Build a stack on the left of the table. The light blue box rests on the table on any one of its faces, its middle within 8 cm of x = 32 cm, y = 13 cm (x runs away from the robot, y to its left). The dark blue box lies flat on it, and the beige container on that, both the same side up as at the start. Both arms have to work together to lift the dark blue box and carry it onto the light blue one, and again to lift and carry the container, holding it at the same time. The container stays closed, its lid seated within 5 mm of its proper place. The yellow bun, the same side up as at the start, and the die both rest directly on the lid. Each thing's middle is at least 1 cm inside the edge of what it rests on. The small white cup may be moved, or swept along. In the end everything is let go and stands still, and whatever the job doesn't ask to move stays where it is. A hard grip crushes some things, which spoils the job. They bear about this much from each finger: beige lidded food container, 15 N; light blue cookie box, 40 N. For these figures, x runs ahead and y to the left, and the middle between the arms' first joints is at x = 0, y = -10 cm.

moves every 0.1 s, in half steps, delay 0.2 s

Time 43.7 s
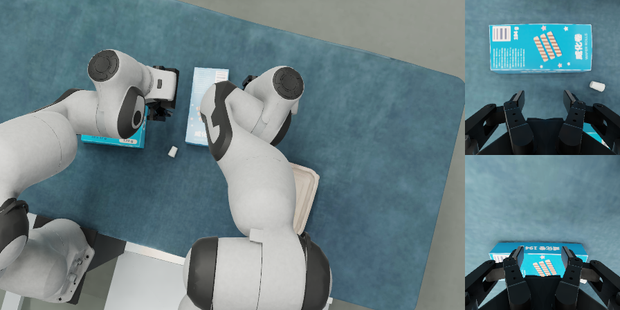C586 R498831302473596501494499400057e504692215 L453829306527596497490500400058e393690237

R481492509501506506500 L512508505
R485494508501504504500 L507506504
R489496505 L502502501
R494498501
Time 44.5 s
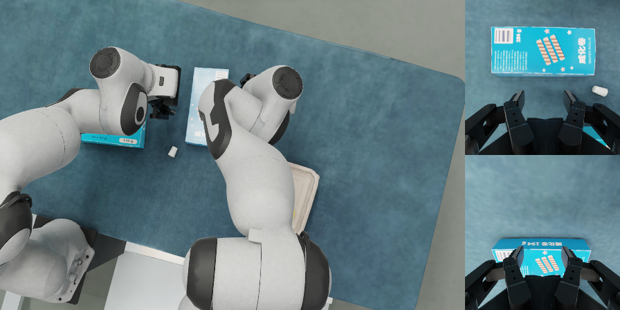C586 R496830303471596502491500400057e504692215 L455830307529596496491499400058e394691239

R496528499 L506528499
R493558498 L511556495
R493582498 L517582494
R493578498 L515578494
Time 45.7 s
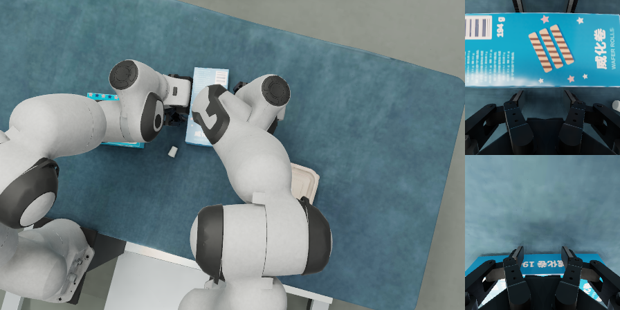C586 R490848302470595502490499400057e506700227 L462848305529596497489500401058e400700253

R465466506 L541466500
R465442506 L541444498
R464412504 L538414497
R463386501 L537386493
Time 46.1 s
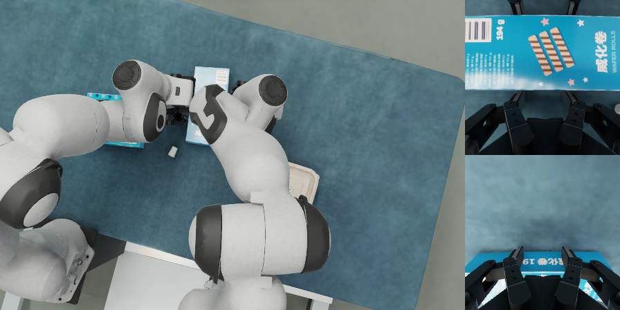C586 R490848303471596503490500401057e505699226 L462848306529596498490500400058e401699252

R462386495 L536384487
R460398489 L533394482
R458428481496496499500 L531422474
R457456475496496499500 L529450468
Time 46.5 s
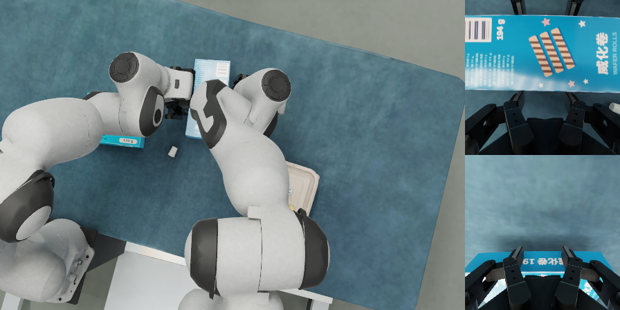C586 R491836306470595505488502401057e504696221 L463837309530595498491501400058e399696247

R457476473494494499500 L529468466
R459482475494494499500 L529476468
R458482479494494499500 L530474472
R458480481496494499500 L531474474
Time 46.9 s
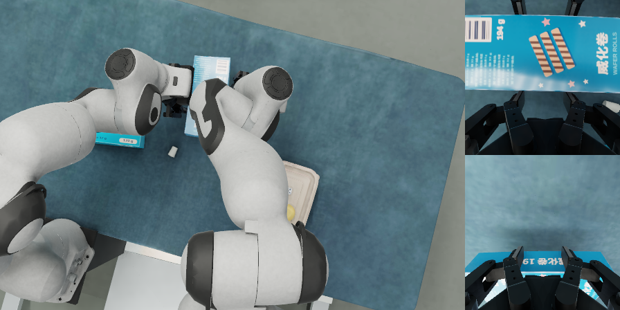C586 R491833305470595505488502401057e503694218 L463834308530595498491501400058e398694244

R459480483496494499500 L531472476
R459480483496494499500 L531472476
R450478481496494499500 L521470475
R440476479496494499500 L512468472
R412470474496496499500 L484464467
R386464470496496499500 L458458463
R394464470 L467456465
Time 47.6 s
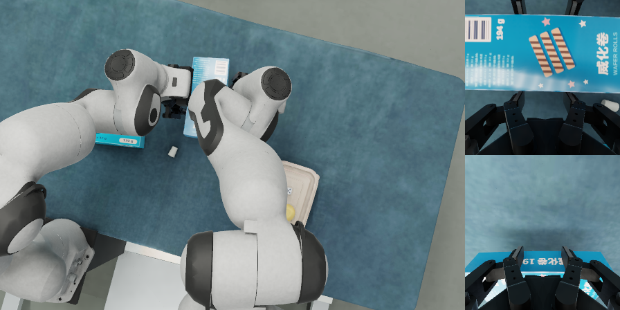C586 R490833305470595505489502401057e503693217 L462834308530595498491501400058e397693243

R385460468 L458450463
R383460466 L454448462
R379460465 L449446461
R370462465 L441448461
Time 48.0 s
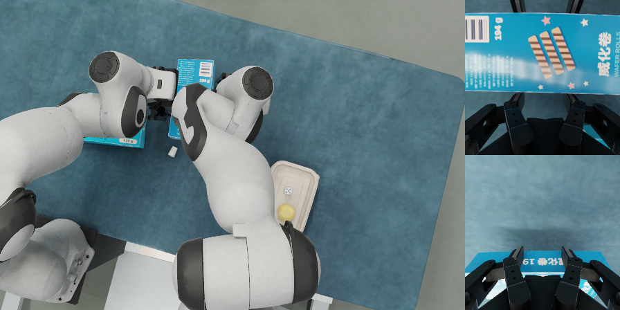C586 R478831303470595503489500401057e499692216 L450833306528596498492500400058e394691239

R366464464 L439450459
R370468465 L441452459499504496500
R370470463 L441454459
R370474465 L441456459499504496500
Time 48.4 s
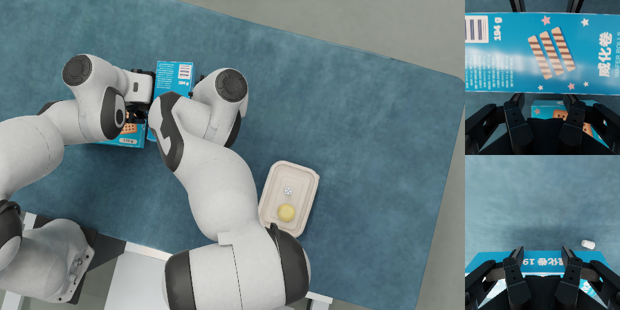C586 R464828301470595503489500401057e496692214 L436831304527596498491500400058e389688233

R373476467500500498500 L445458460499504494500
R373476467 L445460460499504494500
R373478467 L443462460497502495500
R374480471 L445462460497502495500
